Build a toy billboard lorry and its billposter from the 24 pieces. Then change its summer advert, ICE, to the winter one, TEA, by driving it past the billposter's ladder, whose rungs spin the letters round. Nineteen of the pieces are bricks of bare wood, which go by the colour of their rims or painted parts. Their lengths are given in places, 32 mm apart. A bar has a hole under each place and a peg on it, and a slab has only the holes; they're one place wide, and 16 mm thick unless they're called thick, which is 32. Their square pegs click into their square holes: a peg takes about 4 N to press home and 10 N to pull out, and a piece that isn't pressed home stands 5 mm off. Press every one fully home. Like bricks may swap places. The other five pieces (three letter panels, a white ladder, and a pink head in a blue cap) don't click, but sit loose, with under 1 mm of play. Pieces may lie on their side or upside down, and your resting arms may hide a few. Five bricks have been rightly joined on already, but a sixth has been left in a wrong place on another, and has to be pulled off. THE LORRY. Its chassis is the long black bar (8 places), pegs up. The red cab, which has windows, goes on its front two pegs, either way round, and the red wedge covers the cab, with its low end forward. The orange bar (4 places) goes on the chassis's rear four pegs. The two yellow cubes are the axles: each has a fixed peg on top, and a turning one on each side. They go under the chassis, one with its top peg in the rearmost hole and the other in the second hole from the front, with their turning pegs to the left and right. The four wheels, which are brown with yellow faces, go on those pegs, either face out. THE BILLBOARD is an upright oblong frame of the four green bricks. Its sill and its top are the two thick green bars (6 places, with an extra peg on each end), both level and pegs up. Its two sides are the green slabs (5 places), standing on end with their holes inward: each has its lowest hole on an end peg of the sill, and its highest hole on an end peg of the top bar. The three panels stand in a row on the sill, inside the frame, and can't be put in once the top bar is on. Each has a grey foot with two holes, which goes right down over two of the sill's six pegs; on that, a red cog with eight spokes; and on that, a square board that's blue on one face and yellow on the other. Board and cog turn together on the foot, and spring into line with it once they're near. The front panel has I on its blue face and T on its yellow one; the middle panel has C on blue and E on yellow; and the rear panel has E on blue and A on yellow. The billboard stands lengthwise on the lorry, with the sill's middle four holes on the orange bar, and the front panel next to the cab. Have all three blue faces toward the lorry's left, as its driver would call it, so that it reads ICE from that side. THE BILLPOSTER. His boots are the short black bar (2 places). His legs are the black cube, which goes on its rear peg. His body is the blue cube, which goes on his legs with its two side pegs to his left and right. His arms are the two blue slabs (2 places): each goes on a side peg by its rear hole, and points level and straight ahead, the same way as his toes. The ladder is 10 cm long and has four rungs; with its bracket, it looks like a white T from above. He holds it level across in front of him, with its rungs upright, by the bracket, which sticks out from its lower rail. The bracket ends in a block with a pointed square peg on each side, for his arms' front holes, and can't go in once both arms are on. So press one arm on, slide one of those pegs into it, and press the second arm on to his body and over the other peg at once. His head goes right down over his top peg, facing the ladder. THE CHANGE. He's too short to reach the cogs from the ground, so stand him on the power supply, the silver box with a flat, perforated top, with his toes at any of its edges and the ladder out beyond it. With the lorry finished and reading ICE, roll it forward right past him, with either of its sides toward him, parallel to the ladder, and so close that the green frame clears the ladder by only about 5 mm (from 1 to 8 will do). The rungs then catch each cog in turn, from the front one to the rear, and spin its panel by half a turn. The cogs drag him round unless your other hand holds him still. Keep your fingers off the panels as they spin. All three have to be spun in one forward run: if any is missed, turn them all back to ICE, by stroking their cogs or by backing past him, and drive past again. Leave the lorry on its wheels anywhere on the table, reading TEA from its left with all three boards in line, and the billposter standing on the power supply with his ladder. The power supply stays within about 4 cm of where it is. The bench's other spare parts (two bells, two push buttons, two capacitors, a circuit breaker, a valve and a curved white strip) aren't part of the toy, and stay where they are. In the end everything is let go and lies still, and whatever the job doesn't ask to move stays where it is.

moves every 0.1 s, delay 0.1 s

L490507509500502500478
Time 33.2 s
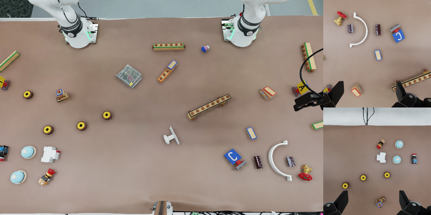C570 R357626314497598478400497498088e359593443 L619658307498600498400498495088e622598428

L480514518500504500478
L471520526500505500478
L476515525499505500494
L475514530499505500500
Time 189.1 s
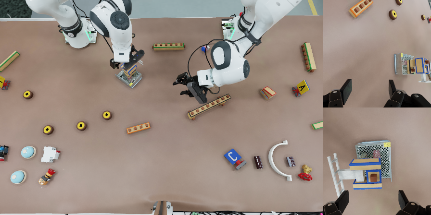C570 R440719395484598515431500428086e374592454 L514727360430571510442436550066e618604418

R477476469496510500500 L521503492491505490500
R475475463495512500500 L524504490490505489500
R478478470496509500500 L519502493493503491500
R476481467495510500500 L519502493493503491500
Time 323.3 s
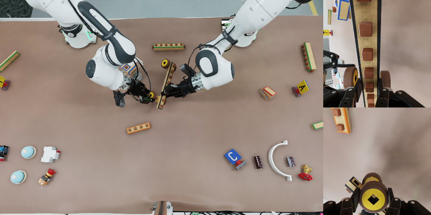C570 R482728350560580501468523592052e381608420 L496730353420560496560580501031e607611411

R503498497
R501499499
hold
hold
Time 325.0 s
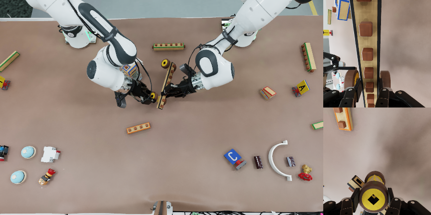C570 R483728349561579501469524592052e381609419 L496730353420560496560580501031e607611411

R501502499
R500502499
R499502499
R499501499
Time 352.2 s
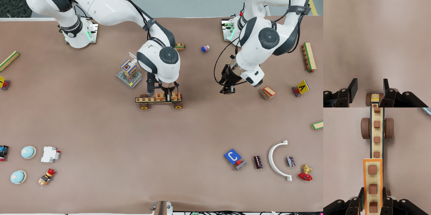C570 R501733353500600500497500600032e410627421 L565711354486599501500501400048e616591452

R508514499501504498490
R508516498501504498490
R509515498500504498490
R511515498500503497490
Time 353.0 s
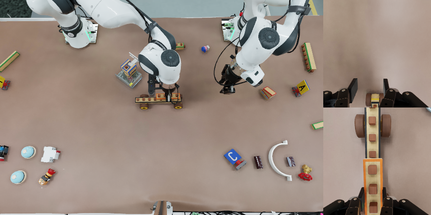C570 R501738354499600501498499600032e411629421 L565711354486599501500501400048e616591452

R510504497500503497490
R510504497500503497490
R510504497500503497490
R508505498499503498490
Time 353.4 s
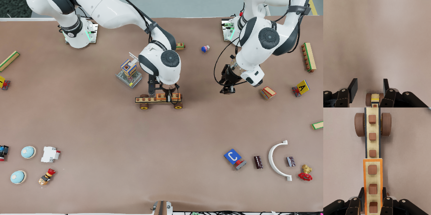C570 R502738354500600501499499600032e411630421 L565711354486599501500501400048e616591452

R506504498
R504503500
hold
hold
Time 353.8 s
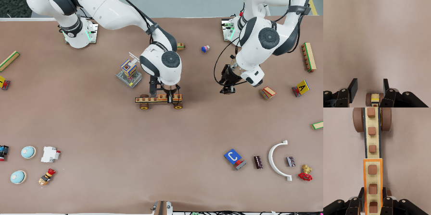C570 R504740354501600500501500600032e412631421 L565711354486599501500501400048e616591452

R499498499
R498498499
R498499500
R498499501
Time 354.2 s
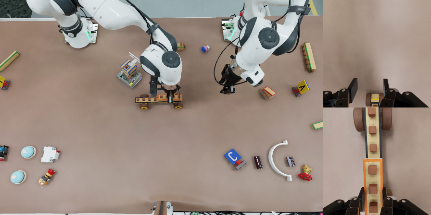C570 R504739353501600500501500600032e412631421 L565711354486599501500501400048e616591452

R498499502
R498499502
R498499502
R498499502
R498501502501499500490
R498503502501498500490
R498503502
R498503502
R498503502
R498503502
R498503502
R499502501
hold
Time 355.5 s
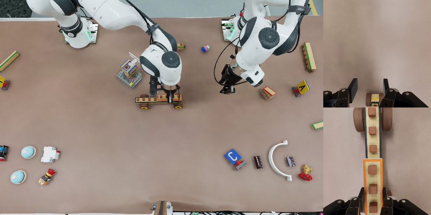C570 R504740354501600500500500600032e412631421 L565711354486599501500501400048e616591452

hold
R500501500
R501502500
R501502500
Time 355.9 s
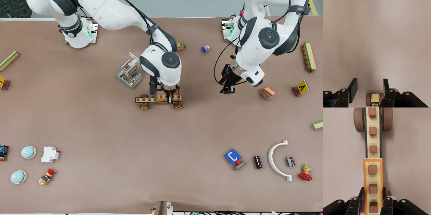C570 R504740354501600500499500600032e412631421 L565711354486599501500501400048e616591452

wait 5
R502500499
hold
hold
hold
hold
R501501499
R501502498
R501502499
R501501498
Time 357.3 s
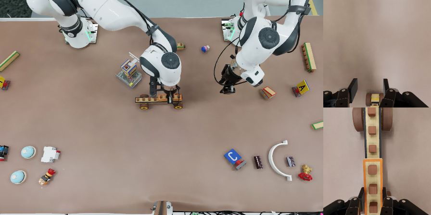C570 R504741354501600501499499600032e412631421 L565711354486599501500501400048e616591452

hold
hold
R501501499
R501502499
R501502499
R501502499
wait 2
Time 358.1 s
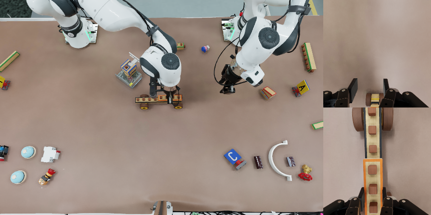C570 R504742354501600501499499600032e413632420 L565711354486599501500501400048e616591452

R501500499
R500501500
R499507501
R497513502500500501490
R496517503
R495522504501499502490
R494527505
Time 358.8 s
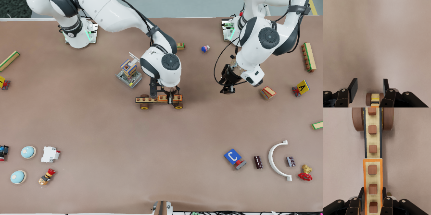C570 R504743354501600501499499600032e413633420 L565711354486599501500501400048e616591452

R492531506502499503490
R491536506502499503490
R490541507502499504490
R489546508502499504490
R488549509503500504490
R487546509502500504490
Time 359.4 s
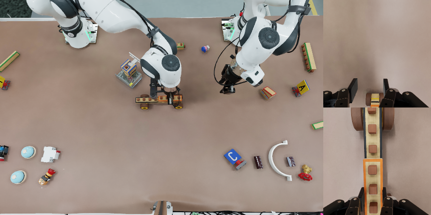C570 R504744354501600501499499600032e413633420 L565711354486599501500501400048e616591452

R487547509502500504490
R490535506502500503490
R492524504501500502490
R493523504
R494515503
R496509501500500501490
R497504500
R498500500499500500490
R499497499
R500494498
R500493498
R499493499
R499495499
R497498500
R496502501
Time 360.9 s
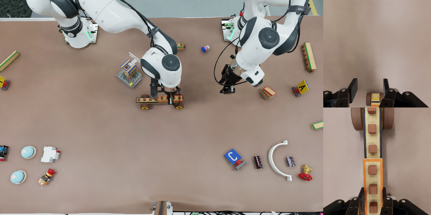C570 R505743353502600501499499600032e413633420 L565711354486599501500501400048e616591452

R496504502
R496504502
R496502502
R496502502
R496502502
R496502502
R496502502
R496502502
R496502502
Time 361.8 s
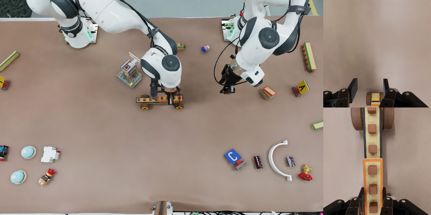C570 R505744353502600501499499600032e413633420 L565711354486599501500501400048e616591452

R496502502
R495502502
R495502502
R495502501
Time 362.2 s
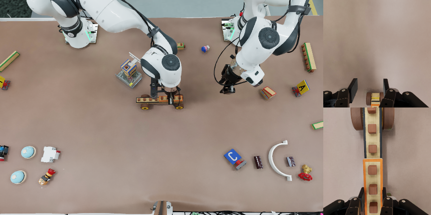C570 R505744353502600500499500600032e413633420 L565711354486599501500501400048e616591452

R496502501
R497502501
R498502501
R499502501
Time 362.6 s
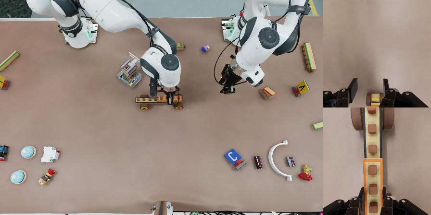C570 R504744353502600500499500600032e413632421 L565711354486599501500501400048e616591452

R499502502
R499502501
R499502501
R499502501
R499502502
R499502501
R499502501
R499502502
R499501502
R499500502
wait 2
R499500501501499501517
R499500501501499501517
R499500501501500501517
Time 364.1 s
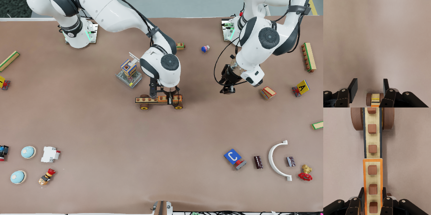C570 R504744353502600500499500600036e413632421 L565711354486599501500501400048e616591452

R500500501501500501512
R503489498 L514505502500505500506
R505479497 L528511504501510500506
R505474497 L539514504501514500506
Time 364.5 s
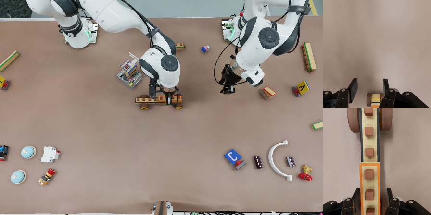C570 R503745354501600501499499600049e413632421 L567712354486599501496501400053e617591452

R504468497 L547516504501517501500
R504466498 L549515505501518501500
R503466498 L547514506501518502500
R503474499 L545514507501518502500
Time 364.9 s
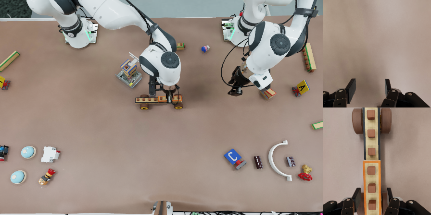C570 R503739354501600500499500600049e412630422 L581717355487599505480502402054e618591451

R503481499 L545514507501518502500
R504488499 L543513507501518502500
R504492499 L544514506501518502500
R504492499 L545515506502518502500
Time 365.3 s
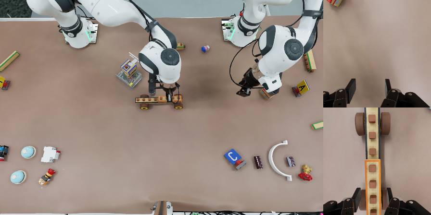C570 R503736354501600500499500600049e412629422 L593721357487599508465503406054e620591451

R504492499 L545515506502518502500
R504492499 L546517505502518502500
R504494499 L547519504502519502500
R503496500 L546520503502518502500
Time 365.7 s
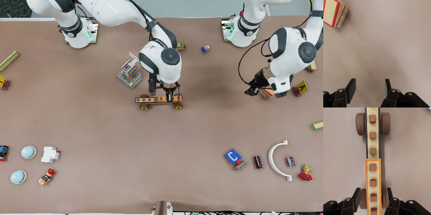C570 R503734354501600501499499600049e412629422 L607725359486598511448502415054e622591450

L547522502503519502500
L548523502503519502500
L546523502503519502500
L547522501503518502500
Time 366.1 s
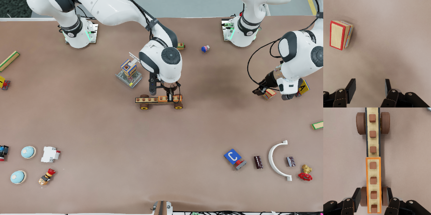C570 R504733354501600501499499600049e412629422 L619729361486598514435502424054e624591447

L547522499503518502500
L545520498503517502500
L535516496503514502500
L531515495503512502500
